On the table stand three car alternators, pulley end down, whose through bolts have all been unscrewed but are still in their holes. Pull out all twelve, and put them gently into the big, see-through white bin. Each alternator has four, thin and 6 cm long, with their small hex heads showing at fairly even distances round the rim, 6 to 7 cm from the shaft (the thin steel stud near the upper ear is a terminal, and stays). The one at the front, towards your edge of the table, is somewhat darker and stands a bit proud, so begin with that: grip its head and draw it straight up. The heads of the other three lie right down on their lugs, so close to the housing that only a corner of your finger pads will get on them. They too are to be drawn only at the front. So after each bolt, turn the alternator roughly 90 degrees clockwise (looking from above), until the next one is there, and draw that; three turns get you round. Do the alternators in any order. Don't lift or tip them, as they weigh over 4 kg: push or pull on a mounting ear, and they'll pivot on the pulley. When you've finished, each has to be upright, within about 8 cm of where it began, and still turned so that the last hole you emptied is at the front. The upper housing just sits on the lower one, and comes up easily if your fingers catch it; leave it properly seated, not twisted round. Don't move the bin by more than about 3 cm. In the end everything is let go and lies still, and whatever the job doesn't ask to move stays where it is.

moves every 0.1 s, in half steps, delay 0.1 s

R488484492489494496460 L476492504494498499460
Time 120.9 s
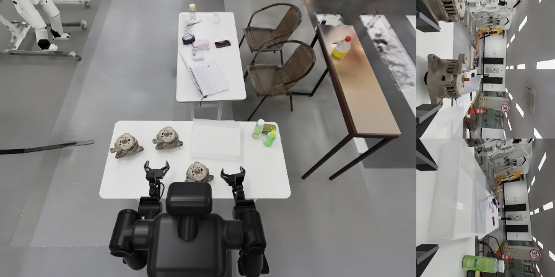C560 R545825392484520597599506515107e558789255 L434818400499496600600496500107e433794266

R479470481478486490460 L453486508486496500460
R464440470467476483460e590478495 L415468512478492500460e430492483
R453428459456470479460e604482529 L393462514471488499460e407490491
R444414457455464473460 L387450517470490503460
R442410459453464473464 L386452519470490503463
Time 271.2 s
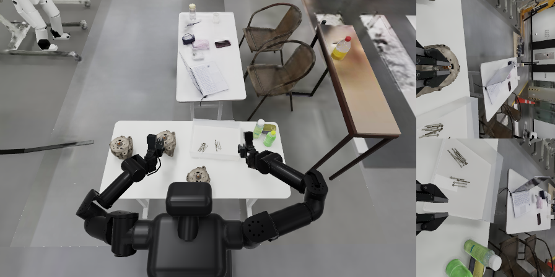C560 R559802413488571570599500516018e614725314 L439798420511547588599500488009e383769304

hold
hold
hold
L517474503498502500492
L534448506494506501492
L577432522492512501492
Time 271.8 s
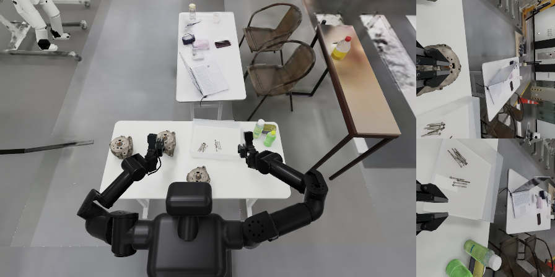C560 R559802413488571570599500516018e614725314 L441796419512549586599500486009e385769307

L609436532490514504492
L636458536489516504492
L642476537490516504492
L644494536489516504492
L644502535489514504492
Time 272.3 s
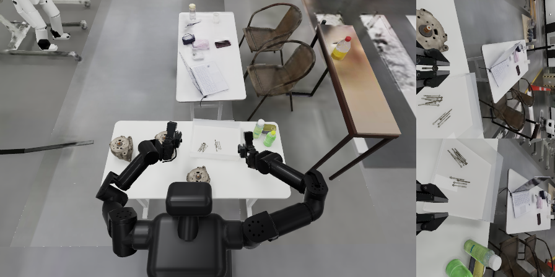C560 R559802413488571570599500516018e614725314 L474788427521560577596501472009e405767328

L629534531487516504492e605482559
L616566525485518505492
L576606516485516507492
L546626508487514506492
L521638505487512506492
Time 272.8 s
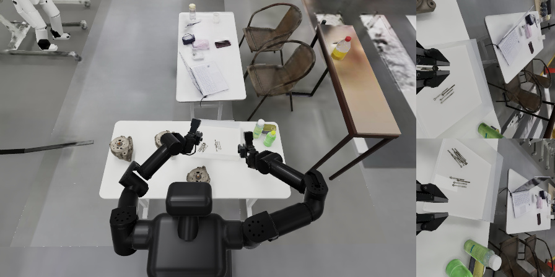C560 R559802413488571570599500516018e614725314 L499807433530569566591500459009e426764339

L517634503487512506492
L512610508491506506492
L510588512
L506558511
L501542504
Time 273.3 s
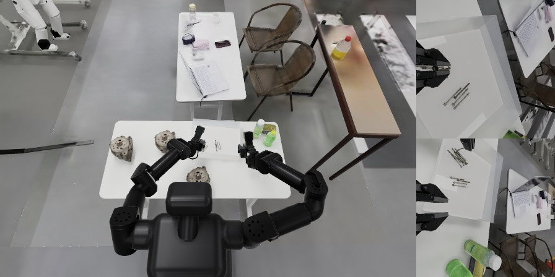C560 R559802413488571570599500516018e614725314 L502833435531574559589499454009e436764340

L499518504
L500506502e501492506
hold
L491500506
L489502504
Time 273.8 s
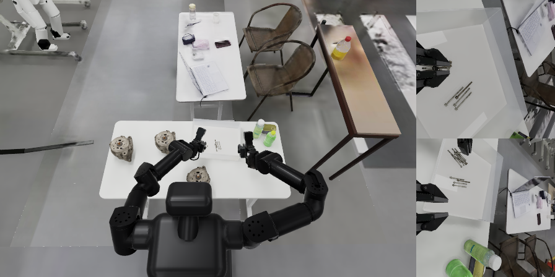C560 R559802413488571570599500516018e614725314 L503835435532574559589499454009e439763340

L492502503
L496500503
hold
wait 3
L500500500500502500514
L500500500500502500511
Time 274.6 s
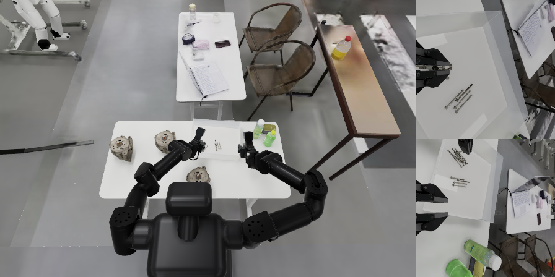C560 R559802413488571570599500516018e614725314 L502835435531574559589500454009e438763340

L498496500500500500508
L498494500
L492464491
L487434484
L468402467
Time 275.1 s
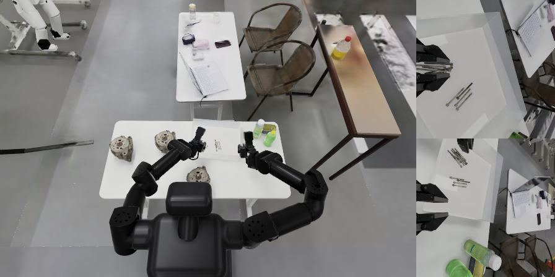C560 R559802413488571570599500516018e614725314 L502830434531575559589500454018e434763340

L453388447e392498488
L444388443e398496483
L444394445
L458420458
L471446472
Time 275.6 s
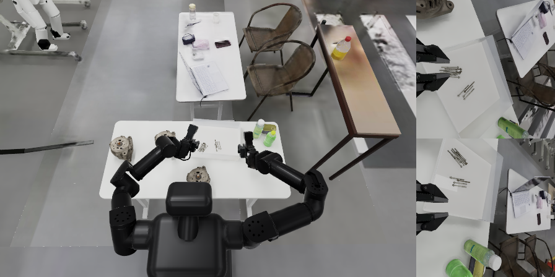C560 R559802413488571570599500516018e614725314 L491804421531575559589500454018e414762337

L485478486
L493492497
L496500499
L496500501
hold
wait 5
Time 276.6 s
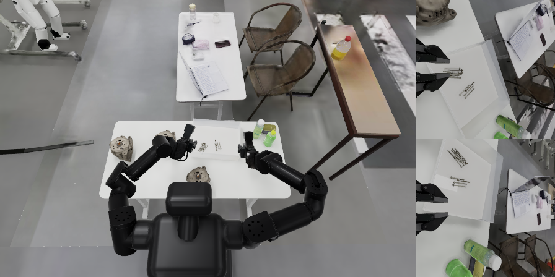C560 R559802413488571570599500516018e614725314 L489799418531574559589500454018e410762336

hold
hold
hold
hold
hold
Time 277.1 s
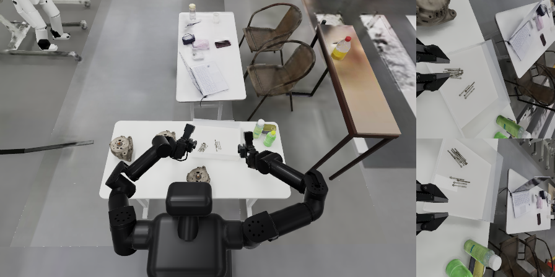C560 R559802413488571570599500516018e614725314 L488799418531574559589500454018e410762336

hold
hold
hold
hold
hold
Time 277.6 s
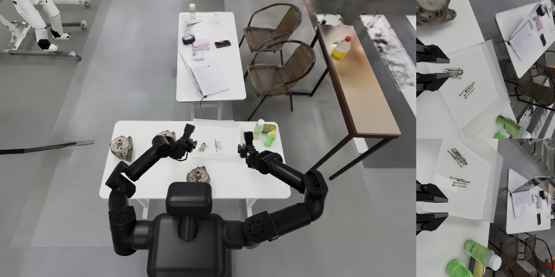C560 R559802413488571570599500516018e614725314 L488799418531574559589500454018e410762336

hold
hold
hold
hold
hold
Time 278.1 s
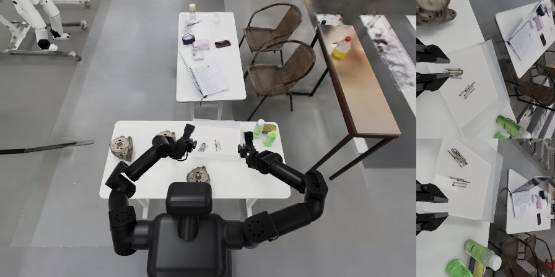C560 R559802413488571570599500516018e614725314 L488799418531574559589500454018e410762336

done
